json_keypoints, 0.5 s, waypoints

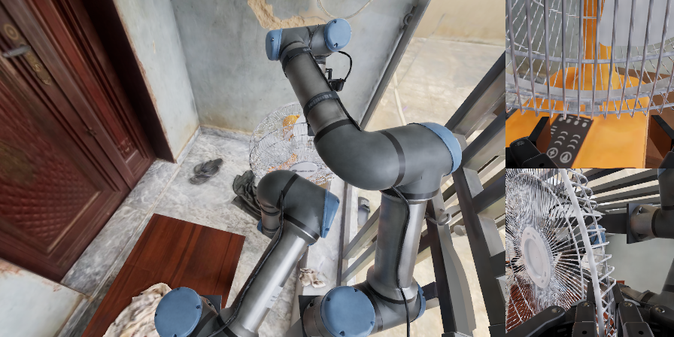R 516 -176 589, -61 -2 -79, -79 4 61, 15. L 559 -179 181, 94 2 -35, 2 -100 1, 88. Camera -103 27 1153, 63 0 -77, 0 -100 0
{"right": {"points": [590.1, -172.9, 683.6, 530.1, -176.6, 578.2, 502.6, -175.1, 599.7]}, "left": {"points": [446.5, -181.0, 223.2, 560.0, -232.4, 181.1, 557.4, -124.8, 180.4]}}

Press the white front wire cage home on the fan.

{"right": {"points": [594.5, -172.4, 681.5, 528.9, -176.0, 580.5, 512.9, -175.1, 593.0]}, "left": {"points": [454.7, -180.0, 222.1, 568.3, -231.3, 179.9, 565.6, -123.7, 179.1]}}
